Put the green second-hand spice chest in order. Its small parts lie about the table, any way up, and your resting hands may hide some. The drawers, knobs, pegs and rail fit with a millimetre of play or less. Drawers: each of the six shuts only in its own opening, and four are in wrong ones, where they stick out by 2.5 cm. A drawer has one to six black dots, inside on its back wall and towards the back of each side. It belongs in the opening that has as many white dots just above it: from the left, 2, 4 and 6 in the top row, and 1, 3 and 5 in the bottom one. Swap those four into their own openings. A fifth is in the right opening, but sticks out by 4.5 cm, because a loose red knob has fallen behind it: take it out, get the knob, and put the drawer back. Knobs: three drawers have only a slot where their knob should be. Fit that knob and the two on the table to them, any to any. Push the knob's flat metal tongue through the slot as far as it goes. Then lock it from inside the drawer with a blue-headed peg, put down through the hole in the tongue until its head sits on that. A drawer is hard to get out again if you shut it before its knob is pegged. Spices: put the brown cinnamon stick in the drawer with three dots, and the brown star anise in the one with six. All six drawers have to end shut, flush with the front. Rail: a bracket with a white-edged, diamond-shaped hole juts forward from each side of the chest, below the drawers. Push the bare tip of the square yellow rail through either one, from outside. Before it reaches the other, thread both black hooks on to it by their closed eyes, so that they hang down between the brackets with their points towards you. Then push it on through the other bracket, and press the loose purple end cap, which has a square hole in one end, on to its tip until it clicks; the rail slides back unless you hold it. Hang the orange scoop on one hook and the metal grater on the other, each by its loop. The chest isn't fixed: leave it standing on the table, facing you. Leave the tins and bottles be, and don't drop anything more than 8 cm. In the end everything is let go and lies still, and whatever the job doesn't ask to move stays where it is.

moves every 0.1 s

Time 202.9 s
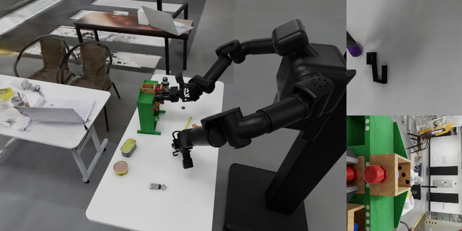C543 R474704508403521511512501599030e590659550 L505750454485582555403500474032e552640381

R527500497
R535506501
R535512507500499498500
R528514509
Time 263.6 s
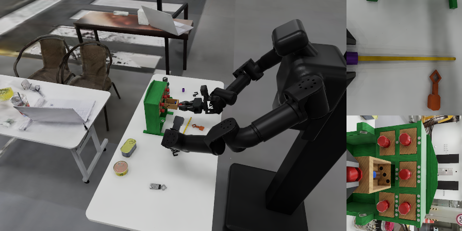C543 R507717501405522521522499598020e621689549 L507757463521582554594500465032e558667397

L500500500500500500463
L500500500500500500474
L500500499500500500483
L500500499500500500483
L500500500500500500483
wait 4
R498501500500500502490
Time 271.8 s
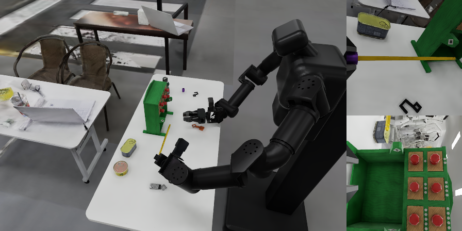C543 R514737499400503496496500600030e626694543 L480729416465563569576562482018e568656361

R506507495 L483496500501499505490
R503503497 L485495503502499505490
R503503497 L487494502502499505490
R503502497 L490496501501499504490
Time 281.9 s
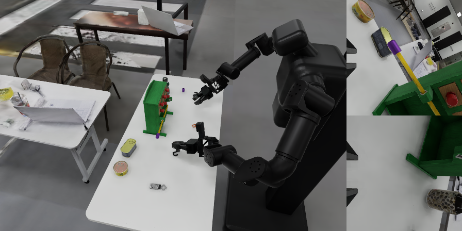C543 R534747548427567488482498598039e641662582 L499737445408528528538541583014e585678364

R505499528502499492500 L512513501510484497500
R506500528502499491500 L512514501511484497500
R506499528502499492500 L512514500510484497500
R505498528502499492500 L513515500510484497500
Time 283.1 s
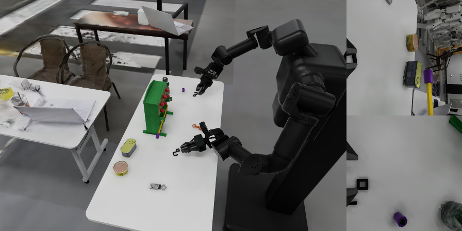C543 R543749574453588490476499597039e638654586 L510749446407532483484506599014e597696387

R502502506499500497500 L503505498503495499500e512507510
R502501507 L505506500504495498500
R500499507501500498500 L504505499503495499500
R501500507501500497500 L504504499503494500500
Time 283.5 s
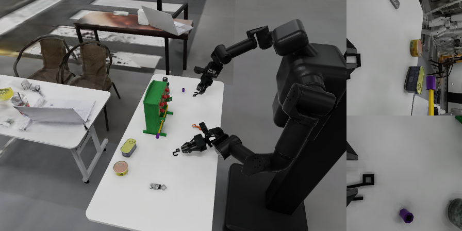C543 R544750577457590490476499597039e638654585 L511751447408534479478501598014e600698390

R500500507 L504505499502495499500
R499499505500499499500 L503504499502496499500
R500500503 L502503498501497499500
R498499501 L501502498
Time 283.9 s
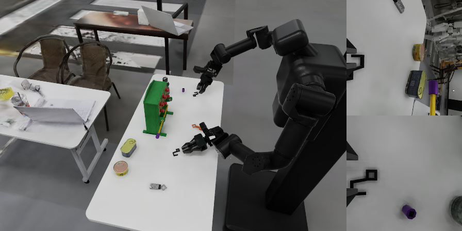C543 R545750579459590490475499597039e637654585 L512752447410535475474500596014e601699393

L501501499
L501501499
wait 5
R494504499 L490504496
R490508498 L481507493
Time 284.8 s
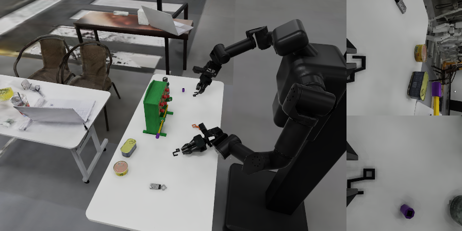C543 R543751579458590490475499597039e636655585 L510754445410536475473500596014e600699393

R490507496 L480505493
R489507497 L486502496
R488507498 L491501498
R489507497 L492501499
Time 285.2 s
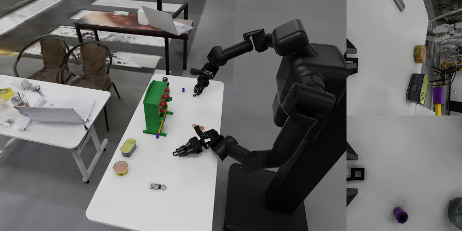C543 R539754578459590490475499597039e632657583 L506755444410536475473500596014e598699395

R494504498 L494500500
R495503499 L496499500
R494504499 L496499500
R493504498 L496500499
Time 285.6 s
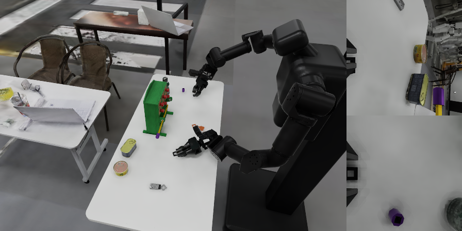C543 R537756578459590490475499597039e629659581 L504756443410536475473500596014e598699395

R496503498 L496500500
R496502499 L497500500
R496503499 L497500500
R496502498
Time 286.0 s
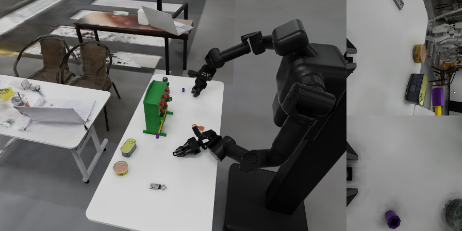C543 R535757577459590490475500597039e628660580 L503756443410536475473500596014e597699396

R497501499
R498500500500500500462 L500500500500500500486
R499500500500500500462 L500500500500500500486
R500500500500500500473 L500500500500500500494
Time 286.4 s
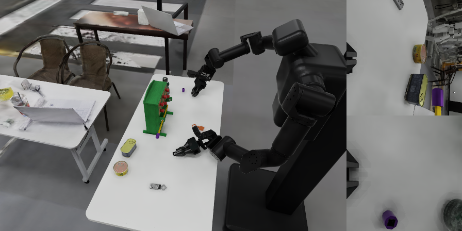C543 R534757577458590490475499597018e627660580 L503756443410536475473500596004e597699396

R501501500500500500483
R501501500500500500483
R501501500500500500483
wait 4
R500490500 L500489500
R500479500 L500478500
R498481501 L507476507508499498497
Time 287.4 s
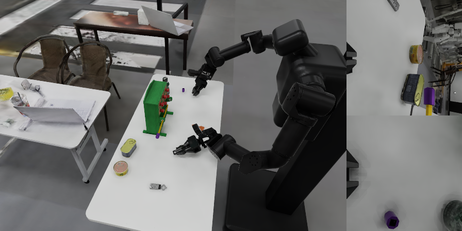C543 R535753577459591489475500597019e628659581 L504751443411537475472499596004e597698393

R496489502 L515480513516498495497
R498497501 L515484521518498493497
R499498501 L509486526518498494497
R499498500 L504487531518497494497
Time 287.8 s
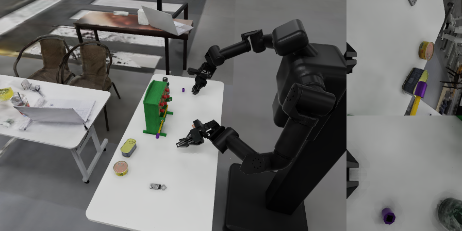C543 R535752577459590490475500597019e628658581 L508745452415551483468478592004e599698392

R499498500 L502489532518497494497
L499489532519497494497
L498489531519497494497
L496488531518497494497
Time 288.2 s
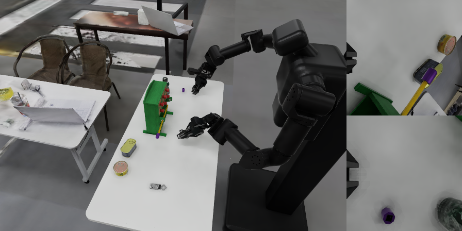C543 R535752577459590490475500597019e628658582 L509742465422562494461459583004e600700399

L495489532518497494497
L494489532518497494497
L495491531518497494497
L494491530518497494497
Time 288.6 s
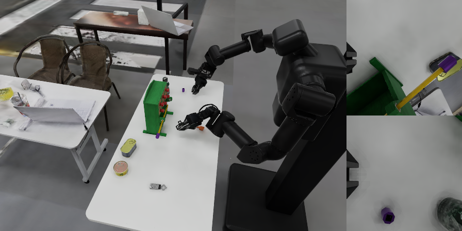C543 R535752577459590490475500597019e628658582 L507739478428569508454443568004e599700407

L493492530518497493497e488496514
L491492530518497494497e484494513
L490490531517497495497
L492492532517497494497
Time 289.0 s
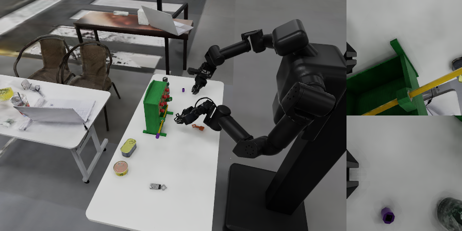C543 R535752577459590490475500597019e628658582 L504737491434571524445433550004e596698413

L490492531518497493497
L488493528518497493497e485492512
L487492528518497494497e482491510
L491493516509498498497
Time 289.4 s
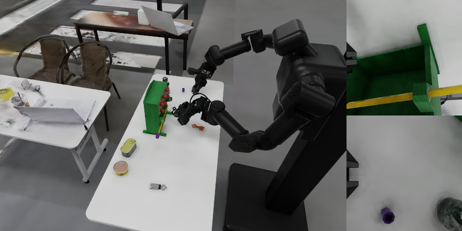C543 R535752577459590490475500597019e628658582 L501734502439569539437428531004e591696419

L492495515508498497497
L491497516510498496497
L489495516510498497497
L492496509506499499497
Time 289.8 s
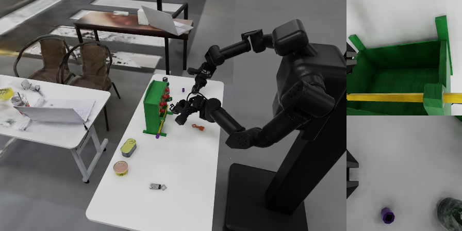C543 R535752577459590490475500597019e628658582 L498734508442567546433428520004e588694421

L493497507505499499497
L493498507505499498497e486493497
L492497506505499498497e484492496
L491496504504500499497
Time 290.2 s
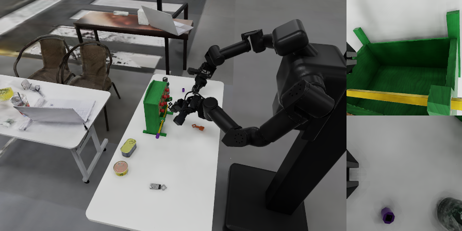C543 R535752577459590490475500597019e628658582 L496733511443565550431429514004e584691421

L493498504504500499497
L493498504504499499497
L494498505504499499497e488493498
L495498505e486492495
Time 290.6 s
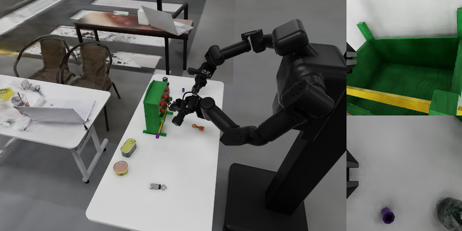C543 R535752577459590490475500597019e628658582 L493733513444563554429430508004e581690421

L495498500
L498498500
hold
hold
L499499497501500500497
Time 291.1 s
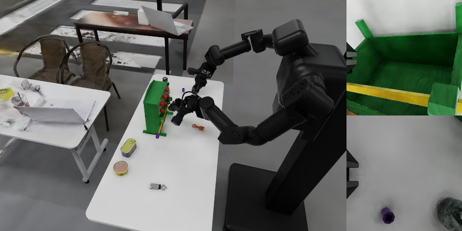C543 R535752577459590490475500597019e628658582 L493732513444563554430430509004e579689420

L498500495
L498500494
L499500494e492496489
L500500495e490495488
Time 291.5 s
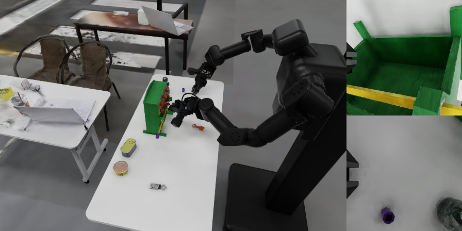C543 R535752577459590490475500597019e628658582 L492733511444563555429430508004e578688417

L498498497
L500498501
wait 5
L499500499
L499500497
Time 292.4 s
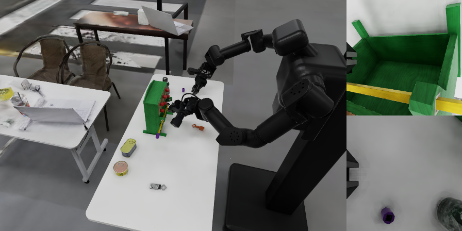C543 R535752577459590490475500597019e628658582 L492733510444562555430430508004e577687416

L499500496
L499500496
L500500496e493495491
L500500495e491494490
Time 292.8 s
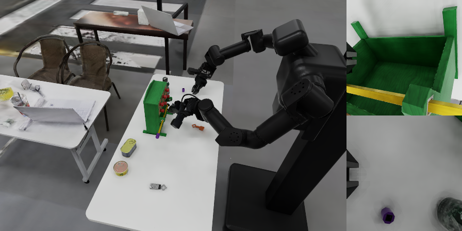C543 R535752577459590490475500597019e628658582 L492733509444563555429430508004e576687414

L497499494
L498500495
L498501494
L499500494
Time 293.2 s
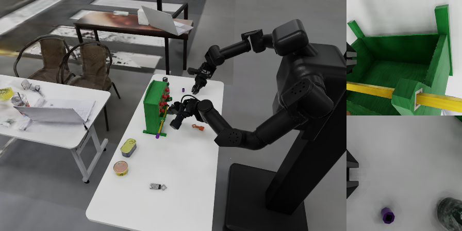C543 R535752577459590490475500597019e628658582 L491733507444562555430429508004e574686411

L499501492
L499501494e494496491
L499501497e494495494
L498498499
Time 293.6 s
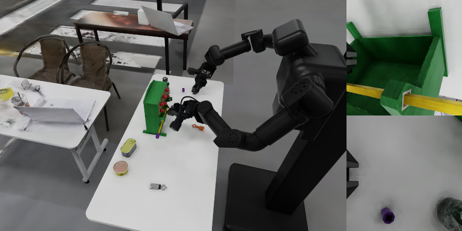C543 R535752577459590490475500597019e628658582 L491733505444562555429430508004e573685409

hold
hold
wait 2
L498501491
L496502483
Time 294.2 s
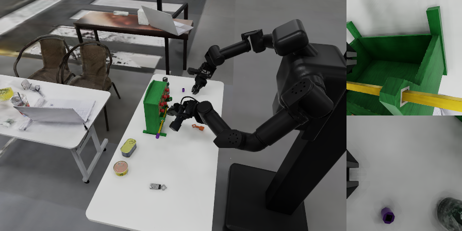C543 R535752577459590490475500597019e628658582 L490733503444562555430429509004e573685407

L497502486
L498501488
L498500489
L497502486
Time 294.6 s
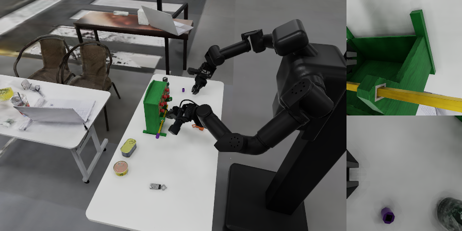C543 R535752577459590490475500597019e628658582 L489734497444562554430429508004e573685403

L499501492
L499500494
L499500494
L498501493
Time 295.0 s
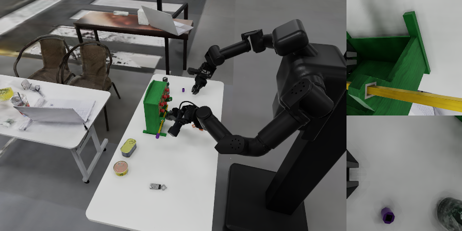C543 R535752577459590490475500597019e628658582 L489734495444562555430429508004e573685401

L498501492
L499501493
L499501493
L500500497501500499514
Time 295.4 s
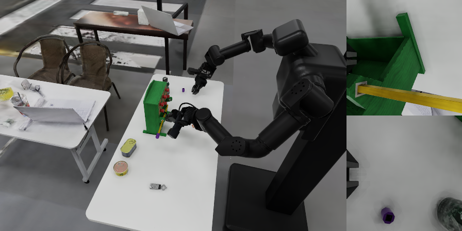C543 R535752577459590490475500597019e628658582 L488734492444562554429430508005e574685399

L500500499501500499506
hold
hold
hold
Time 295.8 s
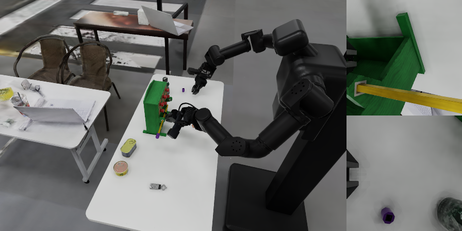C543 R535752577459590490475500597019e628658582 L488734492444562555429430508010e574685398

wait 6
R500498485500493500490 L503496497
R501497470500485500490 L507493493
R501497471499487499490 L506493493
R501497472500487500490 L506493493
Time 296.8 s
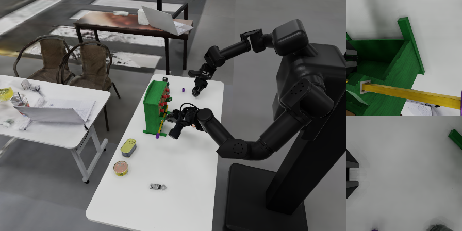C543 R535750568461591483460500592019e628657582 L490732490445563555429430508010e575686395

R500497467500485500490 L508490493
R500498470499487500490 L506492494
R500498473500488500490 L510492485
R501497470500486500490 L514492473
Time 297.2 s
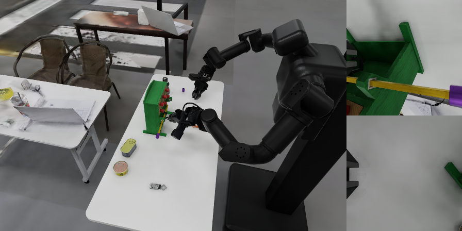C543 R536749557465591477444500583019e626657581 L494729485445562555429430508010e577686389

R500497468499487500490 L514493471
R500497469500487500490 L514496471
R500498468500486500490 L515498469
R500498469499486500490 L513500469e518500473
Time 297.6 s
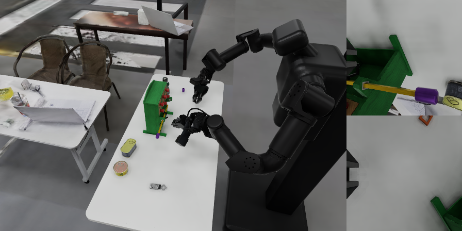C543 R536748545470591470429500571019e623657580 L499727472445563555429430508010e582684376

R500498469499486500490 L513500470e519499474
R501498468500486500490 L514501468
R501497468500487501490e492506494 L512501469
R501497469500486501490e492506493 L512501469
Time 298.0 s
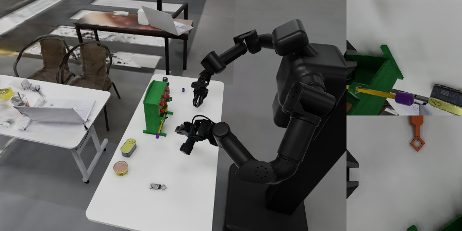C543 R536747534476591466417499556019e619658578 L504727460445562555429430508010e589682366

R502499467499485500490 L512502467
R502500468499487499490 L511503468
R500499467500486500490 L507502483
R500498464500483500490 L502500496e506502498
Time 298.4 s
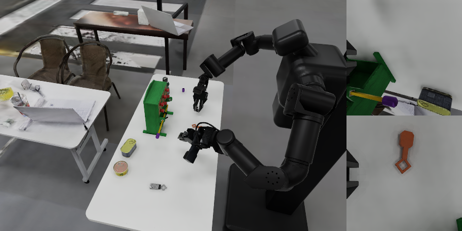C543 R537747521484591461408500538019e615659575 L508728451445563555429430508010e593678358

R501499470500487500490 Le504505502
R500499472500488500490
R501500467500484500490
R500499470500487500490
